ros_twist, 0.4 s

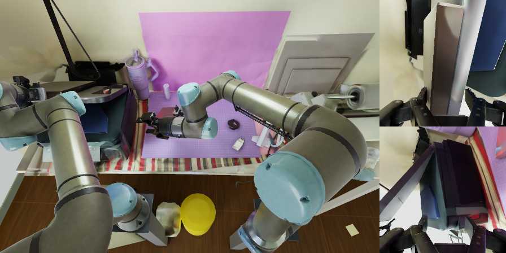R 290 258 246, 28 86 -42, -13 -40 -91, 66. L 315 659 372, 58 33 -74, -76 -13 -64, 67. Camera -192 32 974, 55 4 -83, 5 -100 -2

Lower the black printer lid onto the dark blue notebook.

right_twist: {linear: {x: -0.003, y: -0.016, z: 0.012}, angular: {x: 0.00, y: 0.00, z: 0.00}}
right_gripper: {position: 0.088}
left_twist: {linear: {x: -0.025, y: 0.001, z: -0.042}, angular: {x: -0.01, y: -0.13, z: 0.00}}
left_gripper: {position: 0.068}
